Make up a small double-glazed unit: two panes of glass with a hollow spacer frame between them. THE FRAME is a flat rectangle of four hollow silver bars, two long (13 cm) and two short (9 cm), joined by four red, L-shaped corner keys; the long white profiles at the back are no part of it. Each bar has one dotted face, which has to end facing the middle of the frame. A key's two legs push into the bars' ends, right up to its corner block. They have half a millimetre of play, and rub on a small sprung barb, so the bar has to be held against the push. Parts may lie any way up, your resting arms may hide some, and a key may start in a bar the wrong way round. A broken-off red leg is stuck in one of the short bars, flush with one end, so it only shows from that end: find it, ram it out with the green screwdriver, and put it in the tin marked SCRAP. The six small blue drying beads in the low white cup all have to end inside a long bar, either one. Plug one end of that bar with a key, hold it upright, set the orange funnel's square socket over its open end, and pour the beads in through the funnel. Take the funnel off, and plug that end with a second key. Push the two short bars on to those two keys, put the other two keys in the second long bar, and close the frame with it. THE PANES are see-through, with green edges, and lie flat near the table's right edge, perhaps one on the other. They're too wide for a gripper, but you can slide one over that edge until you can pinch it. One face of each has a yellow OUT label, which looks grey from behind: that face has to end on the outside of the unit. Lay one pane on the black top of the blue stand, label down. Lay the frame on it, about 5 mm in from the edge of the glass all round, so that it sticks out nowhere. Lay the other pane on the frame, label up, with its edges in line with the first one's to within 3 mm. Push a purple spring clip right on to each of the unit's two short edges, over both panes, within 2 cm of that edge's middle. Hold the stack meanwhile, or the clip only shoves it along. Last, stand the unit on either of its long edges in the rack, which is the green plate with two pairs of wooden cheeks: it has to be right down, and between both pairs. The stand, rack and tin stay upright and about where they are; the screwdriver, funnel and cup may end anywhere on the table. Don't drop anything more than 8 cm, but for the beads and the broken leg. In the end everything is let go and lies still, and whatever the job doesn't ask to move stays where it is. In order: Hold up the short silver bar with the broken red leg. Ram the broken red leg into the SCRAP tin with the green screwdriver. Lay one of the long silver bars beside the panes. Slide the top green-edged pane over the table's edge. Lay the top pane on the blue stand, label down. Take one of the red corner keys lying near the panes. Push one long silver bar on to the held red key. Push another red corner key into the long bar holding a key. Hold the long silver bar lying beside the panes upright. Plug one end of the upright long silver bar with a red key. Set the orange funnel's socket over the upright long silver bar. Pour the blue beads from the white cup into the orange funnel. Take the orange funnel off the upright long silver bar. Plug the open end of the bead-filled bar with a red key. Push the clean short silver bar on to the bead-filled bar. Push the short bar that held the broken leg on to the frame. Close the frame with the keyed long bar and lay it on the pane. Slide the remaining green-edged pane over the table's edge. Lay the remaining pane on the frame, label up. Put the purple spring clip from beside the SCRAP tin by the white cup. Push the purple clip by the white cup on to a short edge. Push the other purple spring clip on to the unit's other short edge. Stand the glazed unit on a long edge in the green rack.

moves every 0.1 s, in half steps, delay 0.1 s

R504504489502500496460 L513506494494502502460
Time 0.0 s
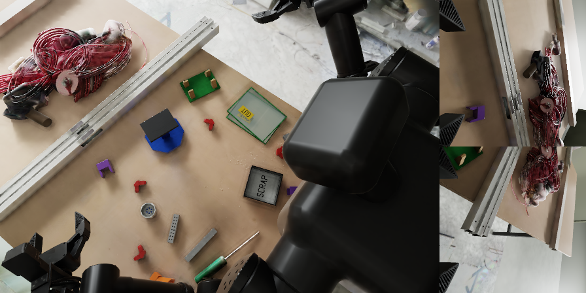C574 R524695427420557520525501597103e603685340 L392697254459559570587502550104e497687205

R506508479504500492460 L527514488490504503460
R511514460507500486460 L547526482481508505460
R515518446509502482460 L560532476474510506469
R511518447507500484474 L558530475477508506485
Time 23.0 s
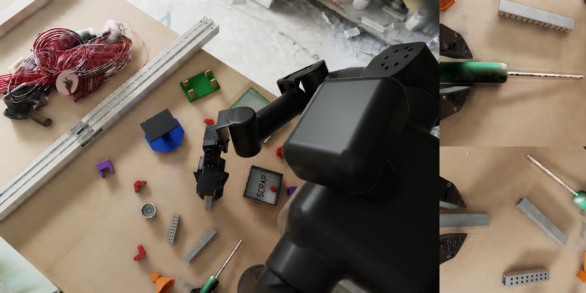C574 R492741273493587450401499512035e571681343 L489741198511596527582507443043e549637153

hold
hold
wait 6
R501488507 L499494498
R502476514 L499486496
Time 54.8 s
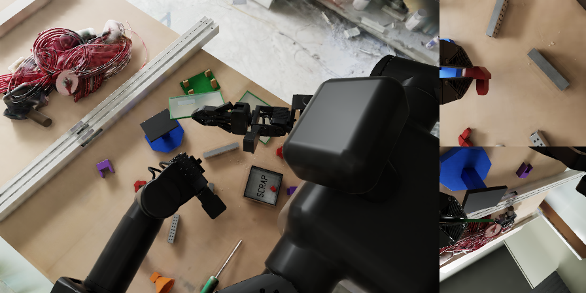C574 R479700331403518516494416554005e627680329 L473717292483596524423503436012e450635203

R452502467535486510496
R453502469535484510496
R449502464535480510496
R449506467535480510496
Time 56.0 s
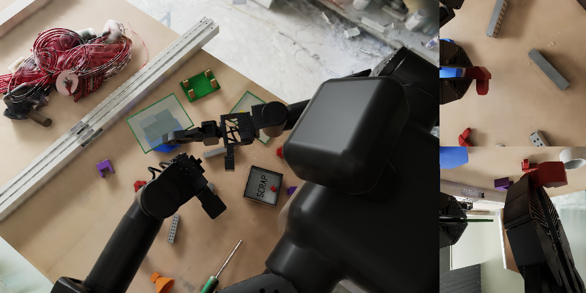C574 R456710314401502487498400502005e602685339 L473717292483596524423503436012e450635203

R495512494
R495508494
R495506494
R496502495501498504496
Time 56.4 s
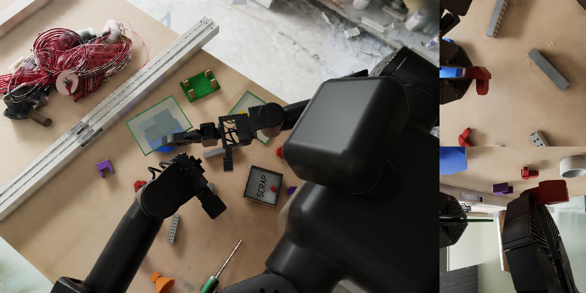C574 R455713314401502486498400501005e600686339 L473717292483596524423503436012e450635203

R497504497
R499506496
R499510496
R501510494
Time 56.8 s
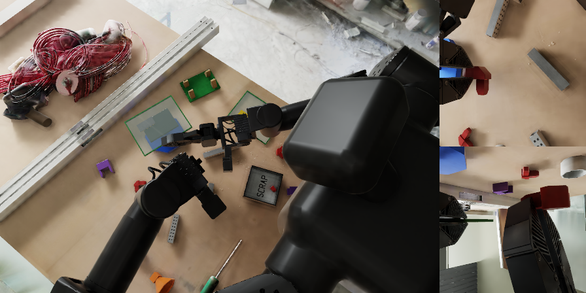C574 R454714314401500485500400500005e599686338 L473717292483596524423503436012e450635203

R502508496
R502508496
R502508496
R502508496
R502508496
R502508496
R502506496
R502506496
R502506496
R502506496
R502506496
R503506497
R503506497
R503506497
R502504499
R500500500
R500500500500500500527
R500502500500500500527
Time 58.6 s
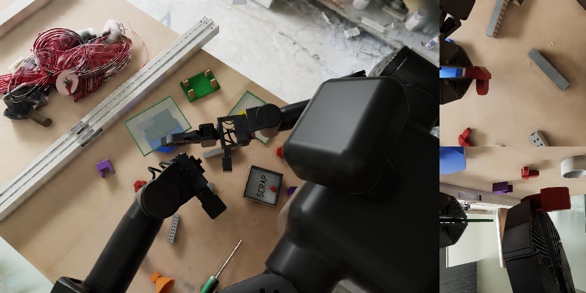C574 R454714314401500485500400500006e598686338 L473717292483596524423503436012e450635203

R500500500500500500522
R497490503500500503509
R497488503
R498488504
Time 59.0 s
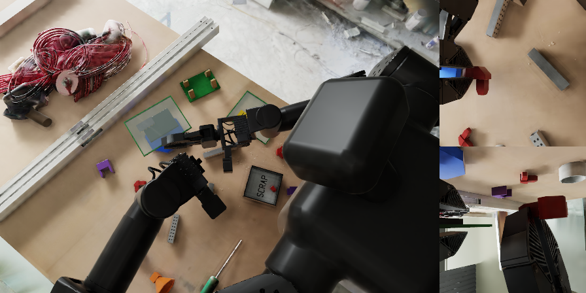C574 R454716313401502485498400500030e598686338 L473717292483596524423503436012e450635203

R498486504
R498486504
R503488500 L504500502500504500490
R509488498 L508500504501510502490
R534490490 L518498509504522507490
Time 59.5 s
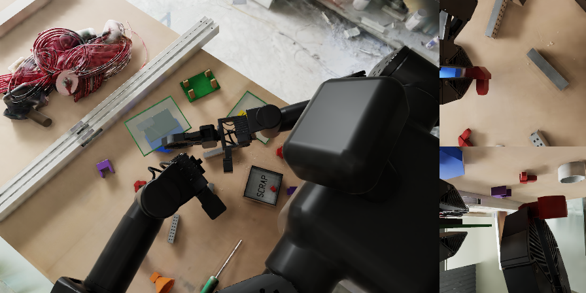C574 R455716313401501485499400500031e599686338 L473717292484596525422503438012e450635203

R554492484498500501500 L527496511503530510490
R565500485492492491500 L534494513505536509490
R563502492488486486500 L533494514506538510490
R560500507486484483511 L531494513506536510490
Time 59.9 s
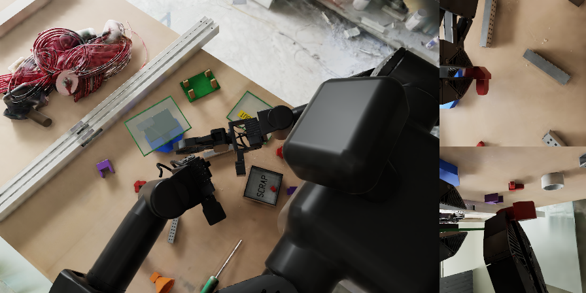C574 R465717309402506480493400504031e607684340 L478717294484594531410499456012e450635205

R559504511484482477511 L534494513505536509490
R558504514485480476509 L531494513503538510490
R556500514485478476500 L533494514505538512490
R557500515487480475500 L533494514506538510490e498508520
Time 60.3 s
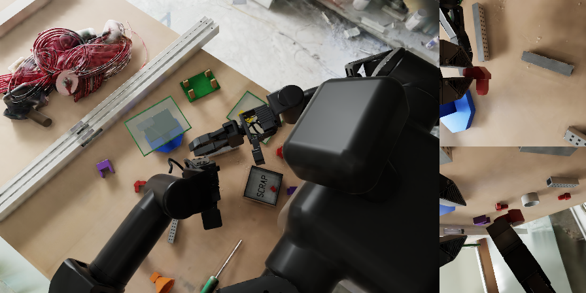C574 R479721308409520465473405514041e615676350 L484716296486591538402493481012e449634209

R558500517490480475500 L536494512506538510490e500508518
R561500511491480474500 L536494515506536510490
R563500513491482474500 L537494513505536509490
R566496510493484472500 L534494513505536509490
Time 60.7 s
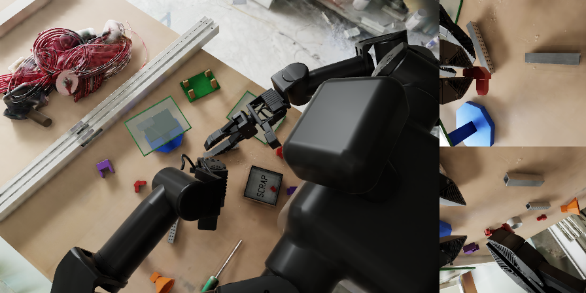C574 R491724309420534451453413517041e618669358 L490715299489589544401486504012e449635212

R566498510494486471500 L531494513505536509490
R540492508497490484500 L522496508504522507490
R540492508497492484500 L519496507504520507490
R558496504496492477500 L525496508504528507490
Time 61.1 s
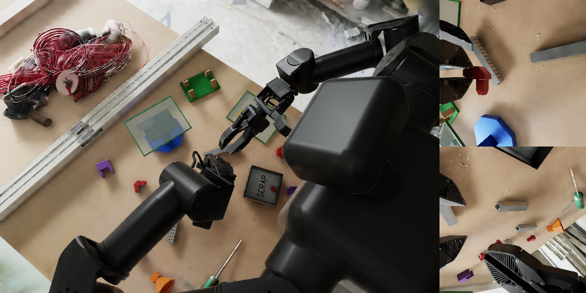C574 R505726310434546441434426515041e621660364 L496714301494587549406479526012e448634217

R551496505499494480500 L522496508502524506490
R552496501499496480500 L520496509502522506490
R562496500499496477500 L523496509504526507490
R562496500499496477500 L522494508505524506490e500504513
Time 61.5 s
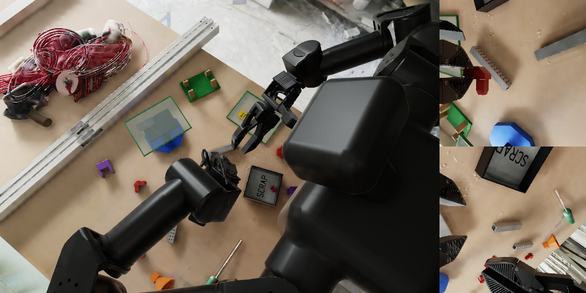C574 R517726311446556437422439513041e624653367 L500714302499586551413474542012e448634220

R562496500501498479500 L522496508505522506490e502506512
R567498499502502477500 L523496509504524507490
R571498498502502475500 L526496507502526506490
R574498495502504477500 L525496508504526507490
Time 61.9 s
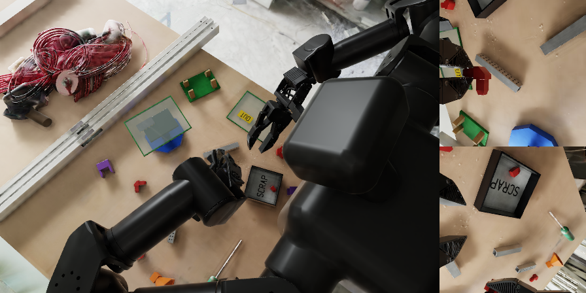C574 R531727311457565437412454513041e629643370 L504713304504584554423469555012e448634223

R573498497503506479500 L522496508504524507490
R574500495504508476500 L524496506504524507490
R546496496501506486500 L514498504502516506490
R546498496503506487500 L515498503501516504490
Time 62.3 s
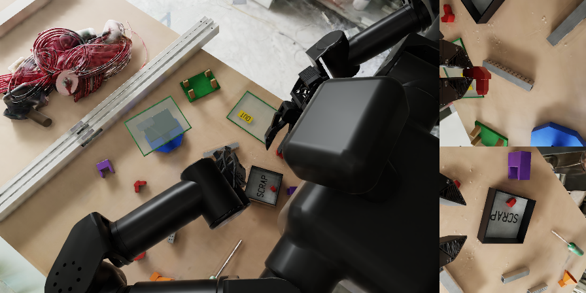C574 R545728311465573441406468516041e632630372 L509713305509583555434464566012e448632226

R557502497504512483500 L518496506502520506490
R573502494505512481500 L522496508504524507490
R548498492503508487500 L514498504503516503490
R546498493503510487500 L515498503503516503490
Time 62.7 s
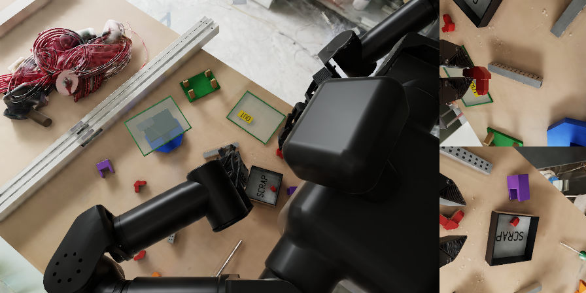C574 R557729311470578445405479522041e632620373 L512712306513583554445460573012e447630229

R556500495503514485500 L518496506504520507490
R571504495505516481500 L524496506504524507490
R542500494502510490500 L515496506501516504490
R535498492501508492500 L510498502501514504490
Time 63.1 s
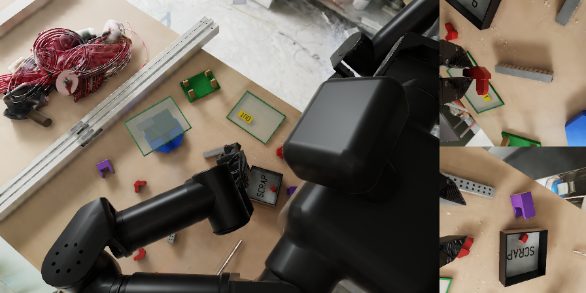C574 R568731311474583450405489531041e631611374 L515712307517582554456457579012e447627231

R537500495502512490500 L512498505504516505490
R540502495502512490500e485472504 L513498503503514503490
R532500494502510493500e487478506 L511498501501512504490
R526500497501506494500 L508498504501510504490e502474522
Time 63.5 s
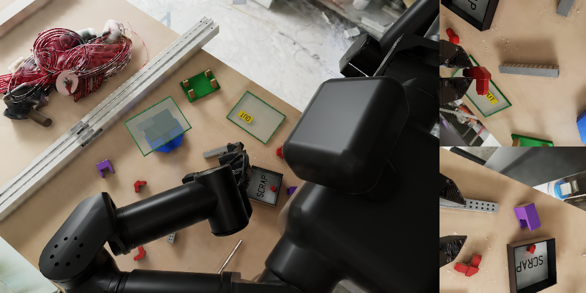C574 R576732311476585453407494538041e630607374 L517712308520582553465455582012e447623233

R516498494500504497500 L508498504501508502490e501476517
R512498498502504499500 L503498503501506502490
R509498498502504499500 L503500503
R507496496500504497500 L504500502501504502490
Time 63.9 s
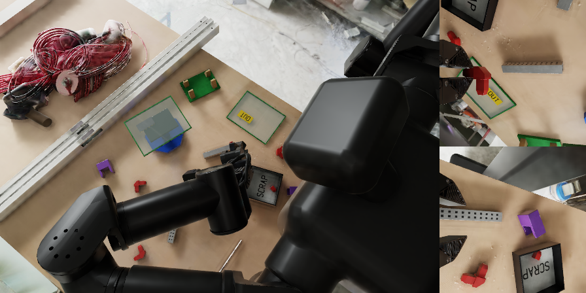C574 R581732310477586454409497540042e629605374 L519711308521582553470454584012e448620236

R506496498500504497500 L504500502501506502490
R504498499502504499500 L504498502
R506498498 L504498502500504503490
R503496497500502500500 L504498502e503486513
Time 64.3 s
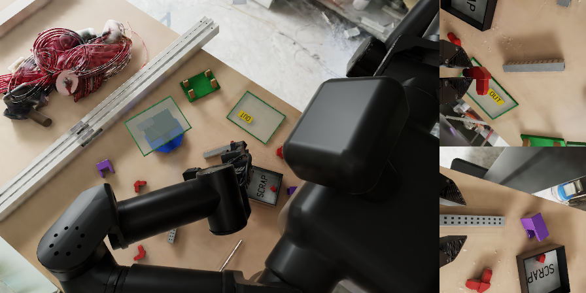C574 R583732310478587455410499543042e629604374 L519712308522582553473453584012e448619237

R499496498 L503498503
R493496498
R492496499
R492496499
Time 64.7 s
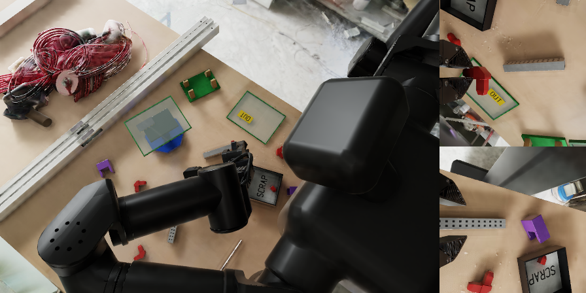C574 R584732310479587455410500543042e629604374 L520711309522582552474453584012e448618238

R492496499
R492496499
R492496499
R493498501
R496498501
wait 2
R495508497
R491518492
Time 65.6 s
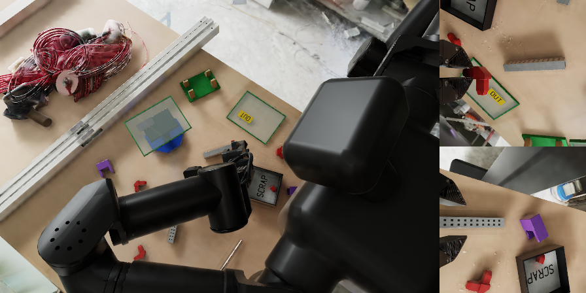C574 R583732310478587455410500543042e629605374 L520711309522582552474453584012e448617238

R487530482498502501500
R488538479
R489532481
R490524485
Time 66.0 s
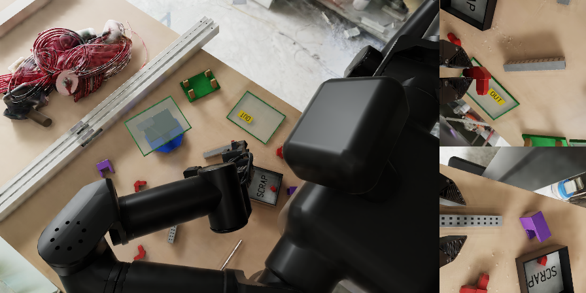C574 R581738307478587455410499544042e631612374 L520711309522582552474453584012e448617238

R495516491
R498510494
R499506498500500500460
R500502500501500502460
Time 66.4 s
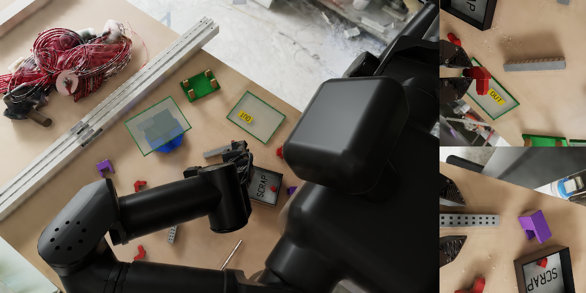C574 R580740305477587455410499544042e633617373 L520711309522582552474453584012e448617238

R500502500501500502468
R502502499500500500483
R503502500500500500483
R503502500500500500483
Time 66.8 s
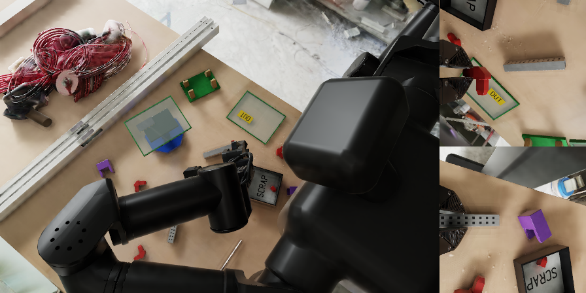C574 R580741305477586456410498544018e633617373 L520711309522582552474453584012e448617238

R498492504
R494484505
R480468514
R468458521
R468464524
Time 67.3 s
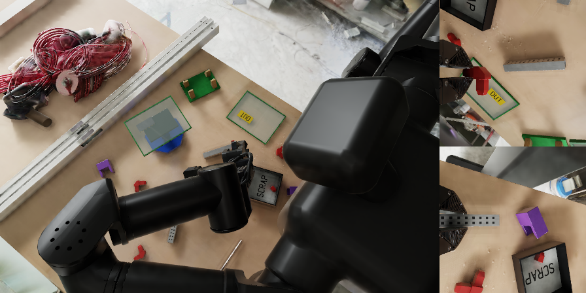C574 R579738306477586455411500545018e632614373 L520711309522582552474453584012e448617238

R474474519
R486486509
R494494502
hold
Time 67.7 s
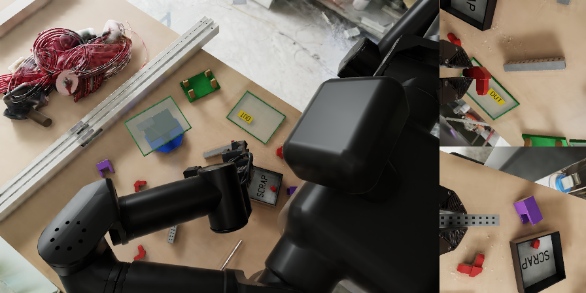C574 R574732310477587456410499544018e630609374 L520711309522582552474453584012e448617238

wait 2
R486490509501498504490 L504498499500500497490
R476482518505496509490 L509494498
R460470533508494516490 L512492495498498494490
R451462538509492521490 L517488496496498493490
